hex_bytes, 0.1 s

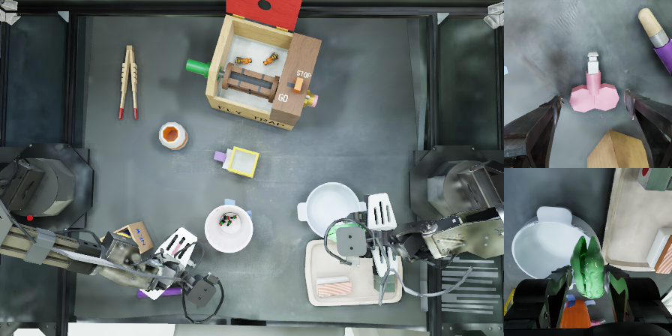R 208 816 -83, -40 92 -3, 10 1 -99, 34. L -169 889 -144, 4 100 -2, -57 0 -82, 63. Camera 910, 0 100 6, 100 0 0

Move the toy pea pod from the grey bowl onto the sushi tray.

83488C81A7C7804783A36800800800800800800000
